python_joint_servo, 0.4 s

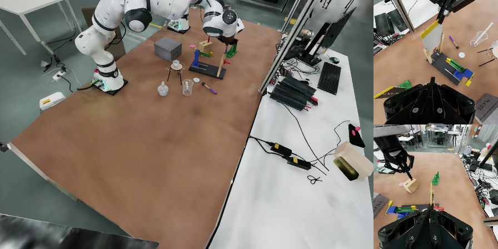R joints 5 43 35 -77 21 132 -78, 628 -4 280, -7 69 -72, 99 10 0, 4. L joints 12 3 -50 -132 1 159 5, 494 149 254, 32 -29 -90, -68 -74 -1, 0. Camera 860 -1147 876, -22 54 -81, 89 46 7
right.servo_j([0.095, 0.752, 0.614, -1.342, 0.371, 2.306, -1.367])
right.gripper.move(0.004)
left.servo_j([0.203, 0.052, -0.866, -2.305, 0.021, 2.778, 0.091])
left.gripper.move(0.000)

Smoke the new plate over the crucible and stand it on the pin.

right.servo_j([0.094, 0.755, 0.617, -1.344, 0.364, 2.309, -1.362])
right.gripper.move(0.000)
